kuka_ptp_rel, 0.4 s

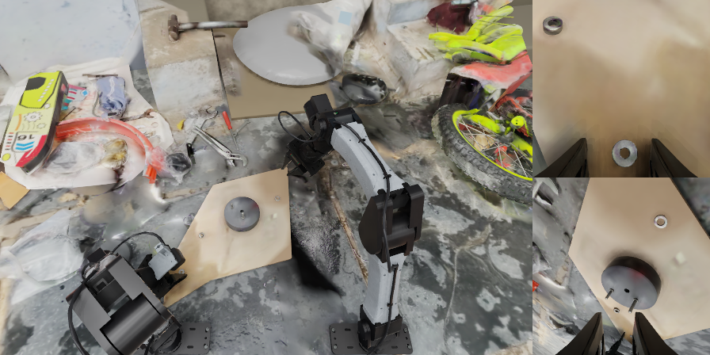R joints 17 117 112 -71 -26 62, 401 -46 174, 8 49 -87, -64 -64 -43, 20. L joints 46 76 21 -44 46 103, 166 251 21, 45 -57 -69, -79 -61 -1, 40. Camera -133 35 907, 57 -2 -82, 0 -100 3

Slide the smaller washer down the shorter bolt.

R: GRIP(21.5)
L: PTP_REL {A1 0.15, A2 -0.32, A3 -0.17, A4 0.06, A5 -0.01, A6 0.33}
L: GRIP(35.4)
